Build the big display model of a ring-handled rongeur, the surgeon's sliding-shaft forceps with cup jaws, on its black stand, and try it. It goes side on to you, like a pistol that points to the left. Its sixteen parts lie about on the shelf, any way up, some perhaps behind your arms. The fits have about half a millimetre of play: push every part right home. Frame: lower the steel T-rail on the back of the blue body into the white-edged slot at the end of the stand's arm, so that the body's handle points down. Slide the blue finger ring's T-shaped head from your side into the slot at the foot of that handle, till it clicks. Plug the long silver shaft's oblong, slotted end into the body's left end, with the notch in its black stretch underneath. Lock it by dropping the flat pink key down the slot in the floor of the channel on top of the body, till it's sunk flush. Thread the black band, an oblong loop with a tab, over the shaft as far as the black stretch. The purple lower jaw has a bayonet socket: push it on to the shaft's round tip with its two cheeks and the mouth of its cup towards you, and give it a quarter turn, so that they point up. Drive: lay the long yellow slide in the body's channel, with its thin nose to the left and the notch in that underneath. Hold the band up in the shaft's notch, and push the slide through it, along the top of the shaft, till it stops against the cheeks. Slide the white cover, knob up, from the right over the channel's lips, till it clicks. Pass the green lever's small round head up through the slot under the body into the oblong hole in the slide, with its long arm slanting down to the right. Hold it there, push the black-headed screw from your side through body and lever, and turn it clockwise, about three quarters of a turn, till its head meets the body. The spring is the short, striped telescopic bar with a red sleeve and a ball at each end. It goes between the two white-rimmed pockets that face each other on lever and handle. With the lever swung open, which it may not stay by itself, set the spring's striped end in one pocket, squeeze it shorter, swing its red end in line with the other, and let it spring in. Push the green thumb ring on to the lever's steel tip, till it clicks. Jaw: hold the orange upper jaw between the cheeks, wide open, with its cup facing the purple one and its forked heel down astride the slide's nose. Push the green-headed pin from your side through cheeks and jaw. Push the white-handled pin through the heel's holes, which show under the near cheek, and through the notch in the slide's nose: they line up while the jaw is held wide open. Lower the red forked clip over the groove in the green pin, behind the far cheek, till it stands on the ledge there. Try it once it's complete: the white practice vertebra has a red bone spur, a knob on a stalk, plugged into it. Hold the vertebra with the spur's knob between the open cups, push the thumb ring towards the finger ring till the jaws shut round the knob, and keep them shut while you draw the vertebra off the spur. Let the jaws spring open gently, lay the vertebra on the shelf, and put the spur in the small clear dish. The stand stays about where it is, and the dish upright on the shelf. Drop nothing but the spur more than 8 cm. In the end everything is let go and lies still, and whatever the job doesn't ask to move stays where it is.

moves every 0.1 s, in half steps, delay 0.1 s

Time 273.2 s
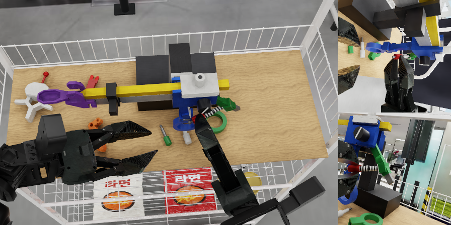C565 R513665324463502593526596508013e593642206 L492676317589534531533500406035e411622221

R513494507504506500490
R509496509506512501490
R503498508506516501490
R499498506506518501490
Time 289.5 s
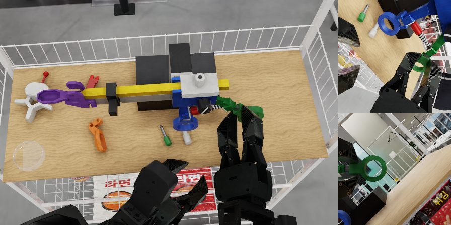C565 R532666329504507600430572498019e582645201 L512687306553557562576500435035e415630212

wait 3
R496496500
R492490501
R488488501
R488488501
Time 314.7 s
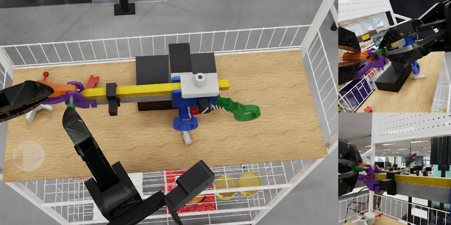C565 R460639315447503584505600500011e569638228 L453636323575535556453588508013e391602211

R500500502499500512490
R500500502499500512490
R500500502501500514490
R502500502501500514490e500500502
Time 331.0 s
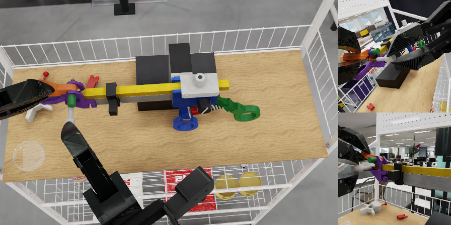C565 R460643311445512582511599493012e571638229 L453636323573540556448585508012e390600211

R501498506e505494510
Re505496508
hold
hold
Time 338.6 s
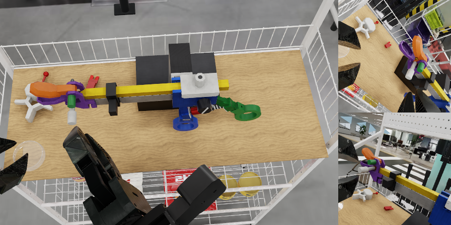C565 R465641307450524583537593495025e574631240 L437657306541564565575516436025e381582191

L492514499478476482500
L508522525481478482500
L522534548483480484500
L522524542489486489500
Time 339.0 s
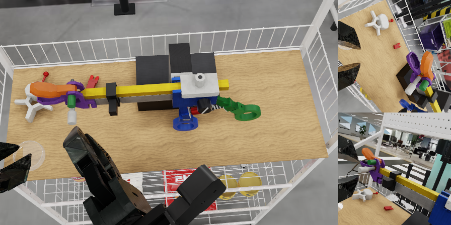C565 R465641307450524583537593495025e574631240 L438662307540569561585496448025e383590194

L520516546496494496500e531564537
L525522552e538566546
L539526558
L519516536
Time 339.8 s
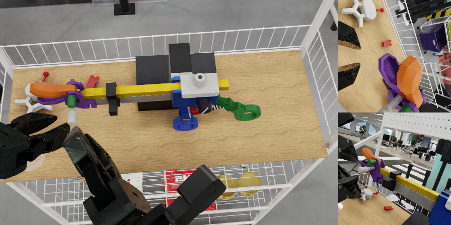C565 R465641307450524583537593495025e574631240 L449670325540569560587492451025e396611210

L496534564
L489532559
L490532549
L490528543
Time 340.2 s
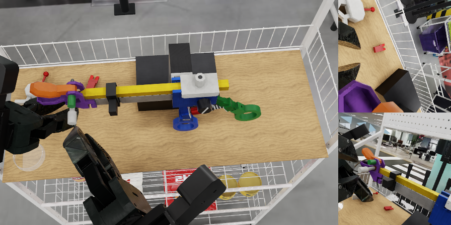C565 R465641307450524583537593495025e574631240 L450676336540569560587492451025e403614220

L493526536
L493520530
L496514518
L503512512
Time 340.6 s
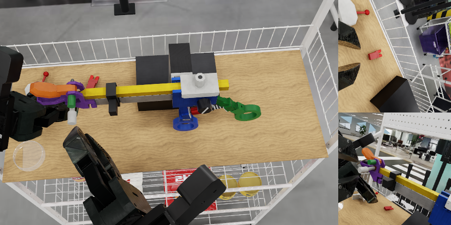C565 R465641307450524583537593495025e574631240 L449681344540569560587492452025e409615226

L509512511
L511512509
L507512509
L507510511
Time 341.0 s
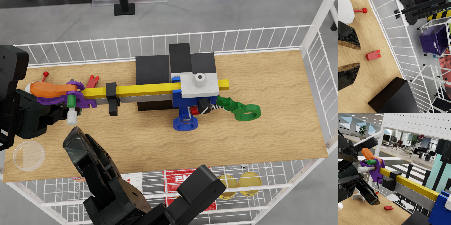C565 R465641307450524583537593495025e574631240 L450683346540569560587492452025e411616228

L507510511
L507508509
L504506504
L502504502
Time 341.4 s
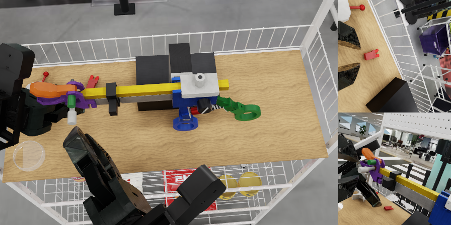C565 R465641307450524583537593495025e574631240 L452685348540569560587492452025e413616230

hold
hold
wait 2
L507508511500498500500
L512516519
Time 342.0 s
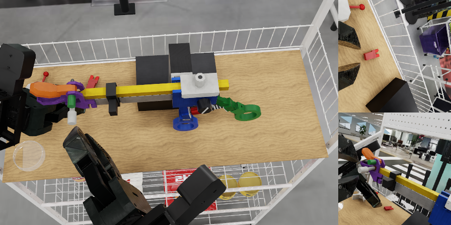C565 R465641307450524583537593495025e574631240 L452685348540569560587492452025e414616230

L511514515
L503512512
L505510514
L509512513
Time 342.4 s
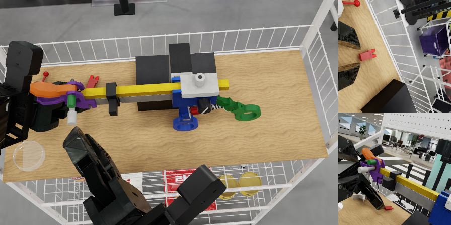C565 R465641307450524583537593495025e574631240 L454688351539569561588492453025e417617233

L505512510
L501508508
L503506508
L503508508
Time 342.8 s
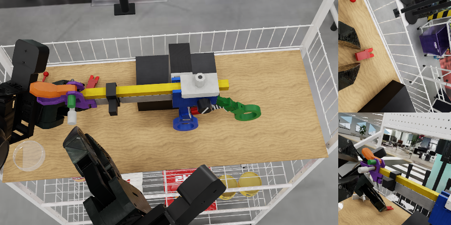C565 R465641307450524583537593495025e574631240 L455689353539569561588492453025e420617235

L505510508
L501508506
L502502502500498500474
L498500500500498500474
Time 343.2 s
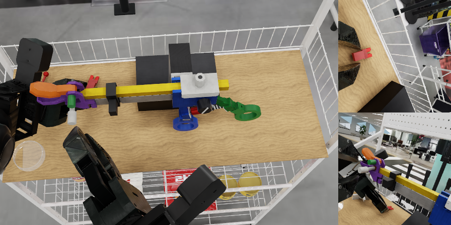C565 R465641307450524583537593495025e574631240 L456691355539569561588492453022e422616237

L500500500500500500481
L498502498498500500485
L498502500500500500485
L500500500500500500485
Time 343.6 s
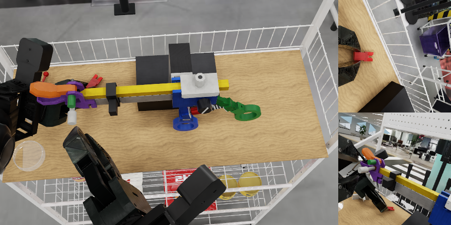C565 R465641307450524583537593495025e575631240 L456691355539569561588492453015e422616237

hold
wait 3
R500500498498492498500 L491486485
R498502498494486497500 L483472470
R502496504492480497500 L469460461
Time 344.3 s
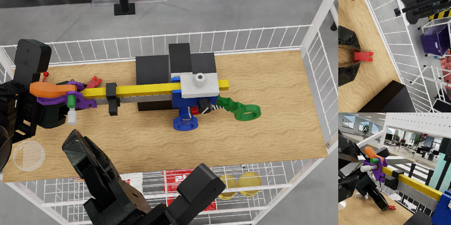C565 R464642306448526581538592495025e575631240 L456690354539570560588491453015e421616236

R500494504492476497500 L472456455
R503490506496484498500 L479468468
R502492504494482497500 L493466463
R498498500490476497500 L503460448
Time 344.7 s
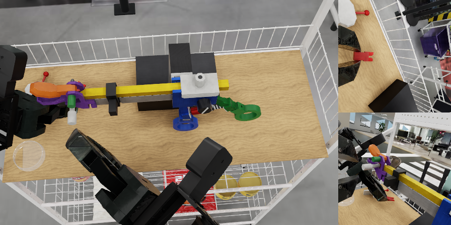C565 R464644306437533570541591495025e585625244 L449683345539570560588491453015e410615227

R505490508494480497500 L498460452
R501488506494480497500 L510460453502506502490
R502494504492478497500 L515458445501510506490
R505492508492478497500e527474512 L517454441503510508490
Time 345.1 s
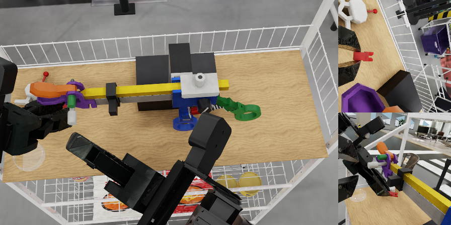C565 R463644305428538558544590495025e592620247 L449676336539570560588492452015e403614220

R503498508490474495500e523470514 L509448447505518516490
R503498510488470495500 L496444451504528524490
R507494517496484498500 L496458476505520516490
R507494517496484498500 L498458476505518514490
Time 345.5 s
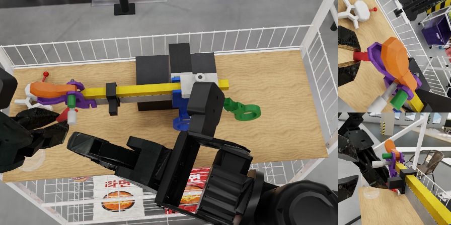C565 R463645305419545538547588497025e596613251 L450666324538574556581504441015e395607214

R500504500488470495500 L494456459502526522490
R507498515488468495500 L489438463506530527490
R505496516488470495500 L495442463506530527490
R501500510488470495500 L497448468506530527490
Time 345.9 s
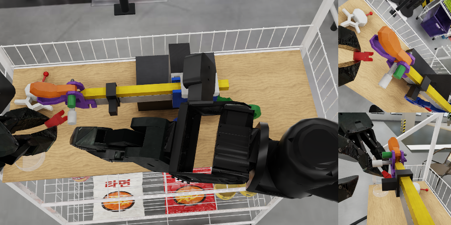C565 R463646304415549517550587500025e595606256 L448657317535578551567516428015e390598213

R503502510488470495500 L496450474508530527490
R505504512490478495500 L498454480508530527490
R505502514494486495500 L499458484506530529490
R501502508498492498500 L501462492506530529490
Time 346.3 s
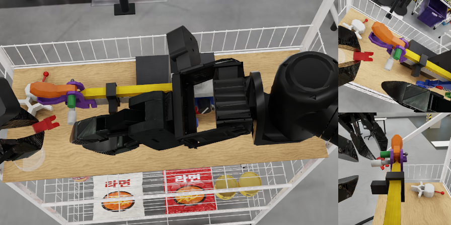C565 R463646304415552496552585503025e586599262 L446648312530583548546531417015e387590212

R499498506 L500464496508528527490
L500466496508528527490
L500466496508530527490
L500466498508530527490
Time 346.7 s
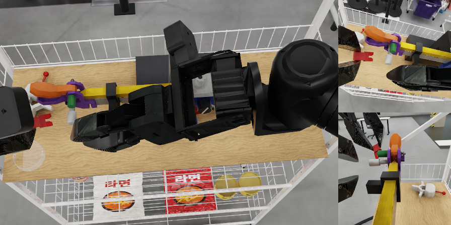C565 R463646305415552494552585503025e583598264 L445641311522586546521542412015e387585213

L498466498508528527490
L500466498508528527490
L500466498508528527490
L500466498506528527490
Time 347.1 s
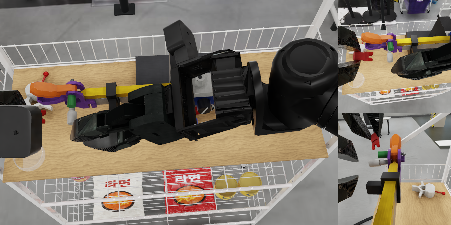C565 R463646305415552494552585503025e583598264 L445634311515587547494548413015e386581214

L498466500506528527490
L498466502508528527490
L494466499508528527490
L496468500508528527490
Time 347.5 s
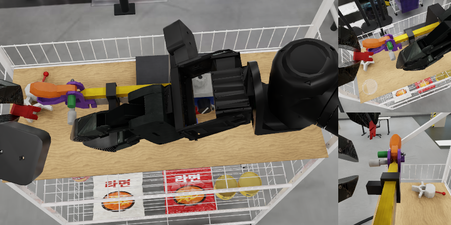C565 R463646305415552494552585503025e583598264 L445627311508587549467548419015e386579214

L496468504508528527490
L501474506508528527490
L505476510510528527490
L513486513508528527490
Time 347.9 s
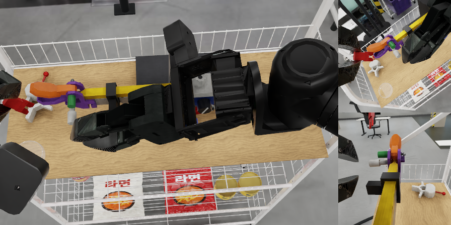C565 R463646305415552494552585503025e583598264 L445622312502585553442544431015e386576215

L515490517508528527490
L520496524508528525490
L522502528508528525490
L527508531508530525490e517512532
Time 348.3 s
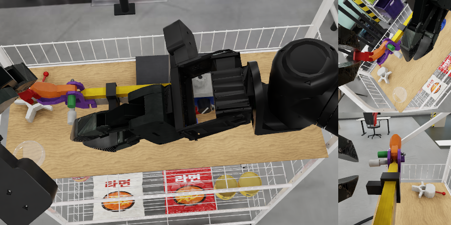C565 R463646305415552494552585503025e583598264 L448620315497581558422534448015e388576219

L529510533508530525490e519512534
L531512533508530523490
L527510531508528523490
L516506520505516514490
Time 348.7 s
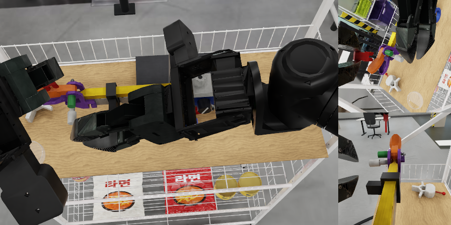C565 R463646305415552494552585503025e583598264 L455622322497577564408522469015e391578225

L515504515503514510490
L515504517505516512490
L515506517505514512490
L511506513503510508490
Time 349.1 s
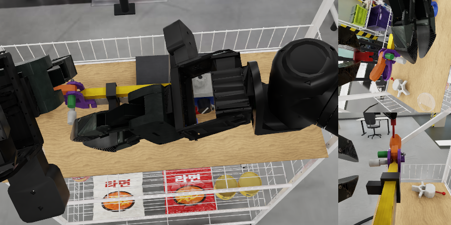C565 R463646305415552494552585503025e583598264 L458624325497575566403514480015e394577229

L505502507502506504490
L503502506502504504490
L507506507502506504490
L507510507502506504490
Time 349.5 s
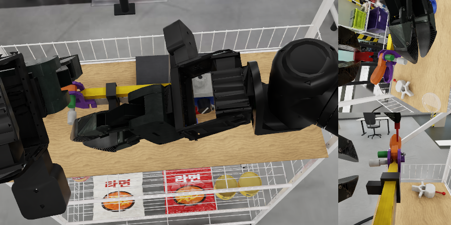C565 R463646305415552494552585503025e583598264 L459625327497574567402510484015e395577230

L505510508501506506490
L504508504
hold
hold
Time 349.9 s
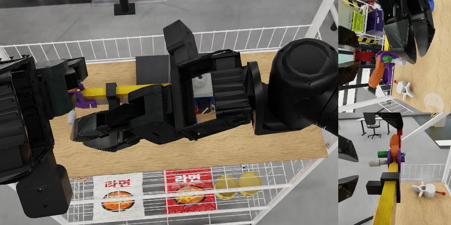C565 R463646305415552494552585503025e583598264 L460627328497573568401508488015e396578232

hold
L500500502500498500490
L500504504500496498490
L500506504500494498490
L498508502
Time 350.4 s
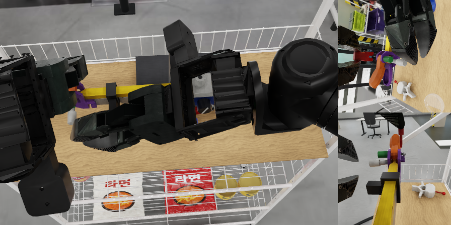C565 R463646305415552494552585504025e583598264 L460627328497573568401508486015e396578232

L500506500
hold
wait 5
L498504500500496500490
L498510500
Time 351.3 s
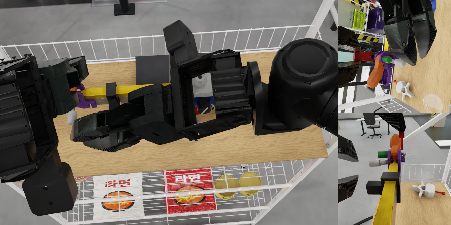C565 R463646305415552494552585504025e583598264 L460628328495573568402509484015e396579232

L502514498
L504514498
L506512499
L504514498
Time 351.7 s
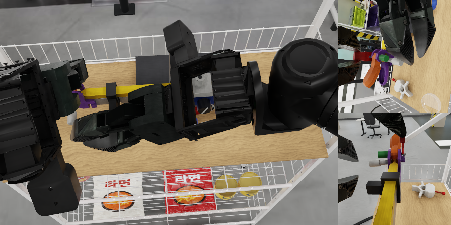C565 R463646305415552494552585504025e583598264 L460630328494573568402508483015e396580232

L504508498
L502504498
hold
hold
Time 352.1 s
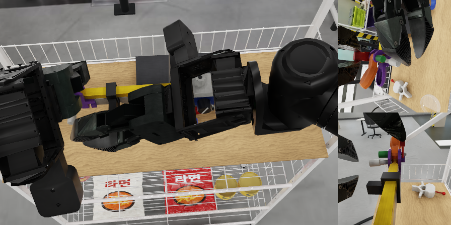C565 R463646305415552494552585504025e583598264 L460631328494573568402509483015e397580232

hold
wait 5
L502506500
L502510500
L502508500
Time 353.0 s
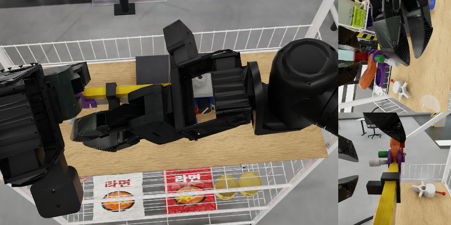C565 R463646305415552494552585504025e583598264 L460632328495573568402508483015e397580232

L502504500
L502504500
L500504500
L500504500
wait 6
L500502498502500500514
L500502498502500500508
L500502498500500500506
